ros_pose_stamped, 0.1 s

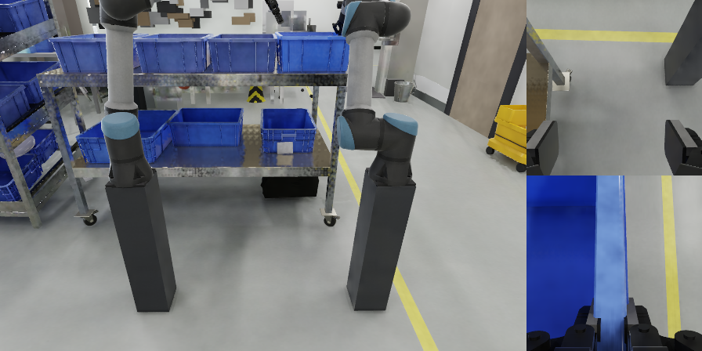R 854 -447 658, 61 0 -79, 0 -100 0, 10. L 332 -77 746, 0 -47 -88, -100 0 0, 60. Camera -1045 -3 758, 89 -1 -45, -1 -100 0
right_pose: {position: {x: 0.8539, y: -0.4467, z: 0.6581}, orientation: {x: 0.946, y: 0.001, z: 0.324, w: 0.000}}
right_gripper: {position: 0.0103}
left_pose: {position: {x: 0.3320, y: -0.0766, z: 0.7456}, orientation: {x: 0.686, y: -0.686, z: 0.172, w: 0.172}}
left_gripper: {position: 0.0596}

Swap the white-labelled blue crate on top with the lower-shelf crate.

right_pose: {position: {x: 0.8540, y: -0.4437, z: 0.6571}, orientation: {x: 0.946, y: 0.001, z: 0.323, w: 0.000}}
right_gripper: {position: 0.0000}
left_pose: {position: {x: 0.3305, y: -0.0764, z: 0.7427}, orientation: {x: 0.686, y: -0.686, z: 0.171, w: 0.172}}
left_gripper: {position: 0.0598}
